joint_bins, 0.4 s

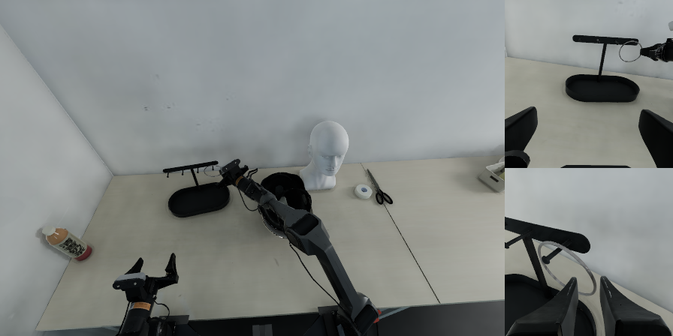R joints 34 140 -115 -31 -6 31, 570 101 171, 77 58 -28, 60 -80 0, 21. L joints 2 1 -2 -1 19 -5, 180 300 191, 97 2 -22, 4 -100 9, 98. Camera -87 -5 885, 68 -2 -73, -6 -100 -2

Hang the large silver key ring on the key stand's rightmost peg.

130 113 156 178 118 78 57 128 128 128 128 128 128 255
